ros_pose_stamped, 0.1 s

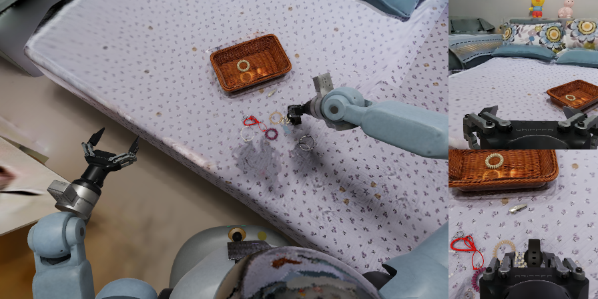R 554 -232 95, 44 11 -89, 25 -97 0, 46. L 419 318 264, 92 -29 -26, -29 -96 3, 104. Camera 123 46 926, 33 -2 -94, -5 -100 0
right_pose: {position: {x: 0.5535, y: -0.2316, z: 0.0945}, orientation: {x: -0.964, y: -0.125, z: -0.233, w: 0.028}}
right_gripper: {position: 0.0459}
left_pose: {position: {x: 0.4190, y: 0.3179, z: 0.2638}, orientation: {x: 0.787, y: -0.109, z: 0.599, w: 0.101}}
left_gripper: {position: 0.1036}

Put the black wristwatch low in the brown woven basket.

right_pose: {position: {x: 0.5476, y: -0.2371, z: 0.0961}, orientation: {x: -0.964, y: -0.129, z: -0.230, w: 0.030}}
right_gripper: {position: 0.0456}
